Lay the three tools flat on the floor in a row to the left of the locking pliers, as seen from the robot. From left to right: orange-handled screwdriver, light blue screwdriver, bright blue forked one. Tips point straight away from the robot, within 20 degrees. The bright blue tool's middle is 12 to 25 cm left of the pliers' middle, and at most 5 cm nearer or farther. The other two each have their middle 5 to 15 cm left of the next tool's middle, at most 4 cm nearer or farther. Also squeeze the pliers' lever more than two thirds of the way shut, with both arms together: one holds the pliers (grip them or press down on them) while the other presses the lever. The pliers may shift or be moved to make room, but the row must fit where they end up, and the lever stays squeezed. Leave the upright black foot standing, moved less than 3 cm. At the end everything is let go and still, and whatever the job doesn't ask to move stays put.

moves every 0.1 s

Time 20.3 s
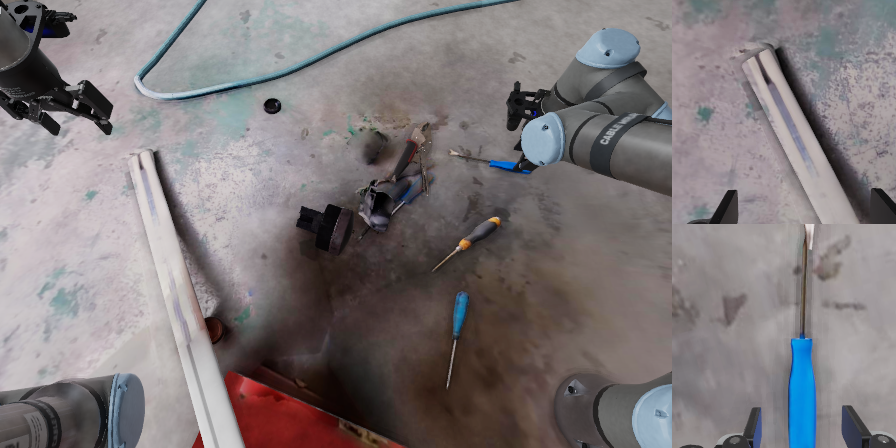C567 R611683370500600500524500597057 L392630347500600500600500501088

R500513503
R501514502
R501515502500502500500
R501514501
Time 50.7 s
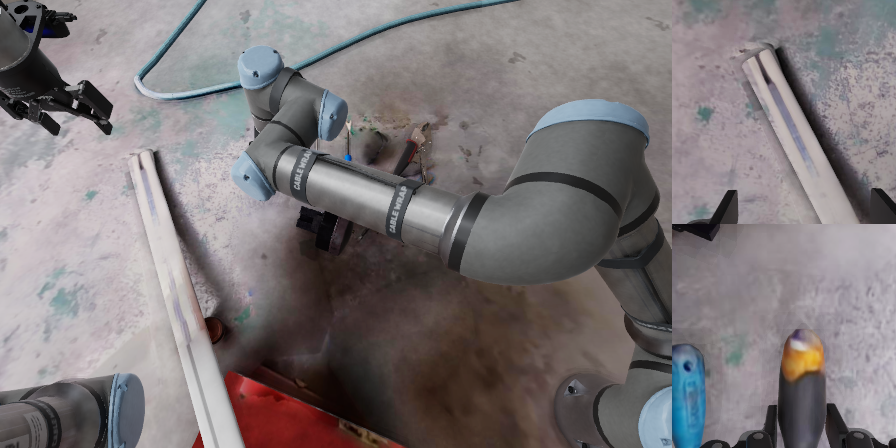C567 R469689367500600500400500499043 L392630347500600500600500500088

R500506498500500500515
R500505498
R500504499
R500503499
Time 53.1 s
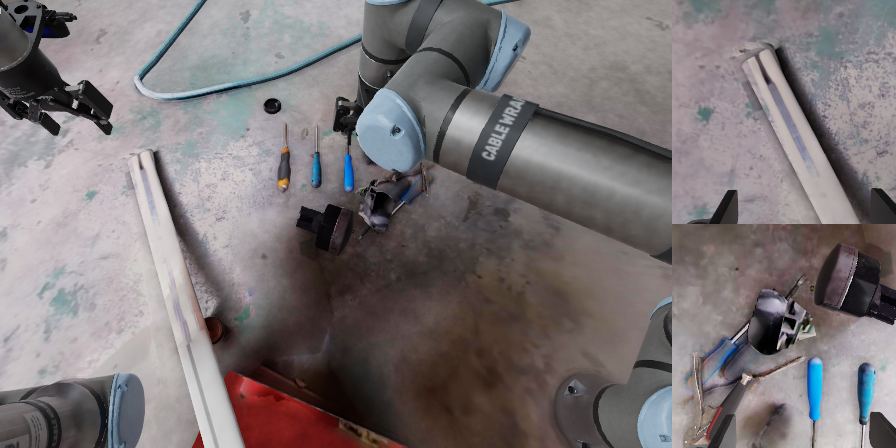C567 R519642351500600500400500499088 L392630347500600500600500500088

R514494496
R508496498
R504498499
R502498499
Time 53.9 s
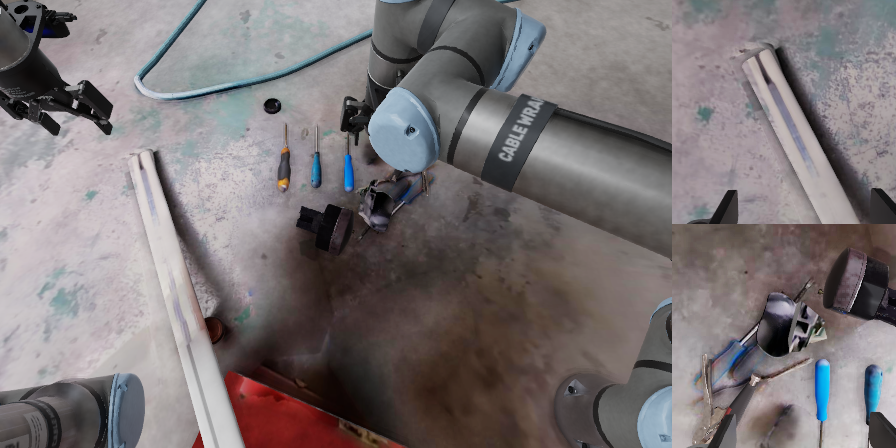C567 R522641350500600500400500499088 L392630347500600500600500500088

hold
hold
hold
hold
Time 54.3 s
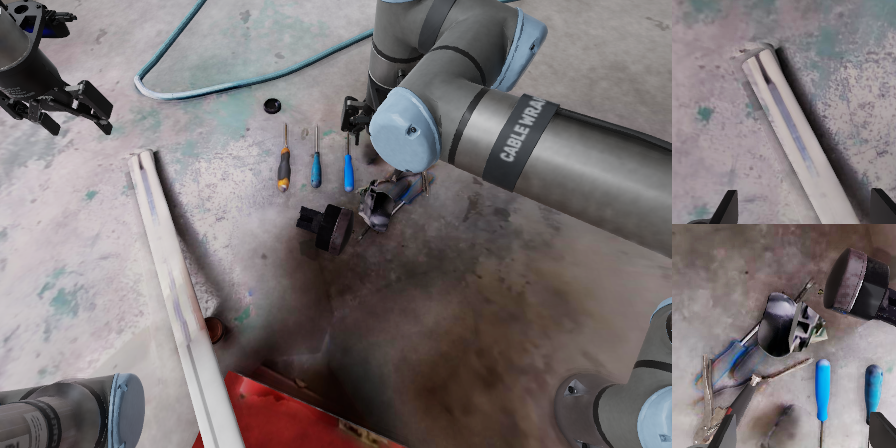C567 R522641350500600500400500499088 L392630347500600500600500500088

hold
hold
hold
hold
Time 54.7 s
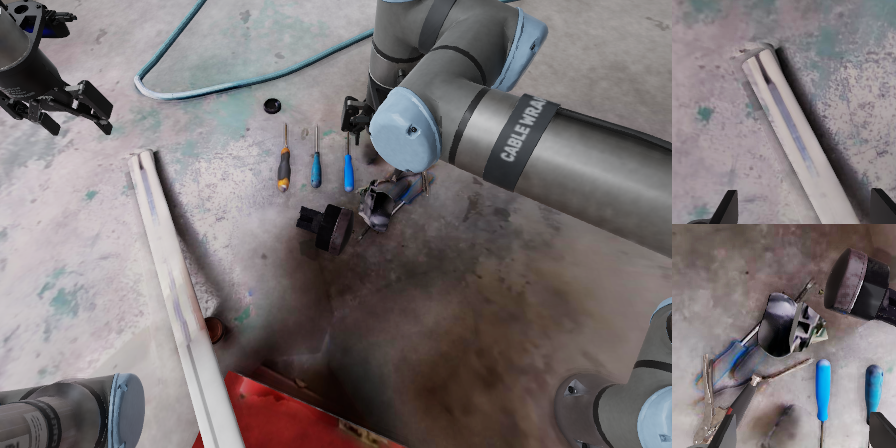C567 R522641350500600500400500499088 L392630347500600500600500500088

done
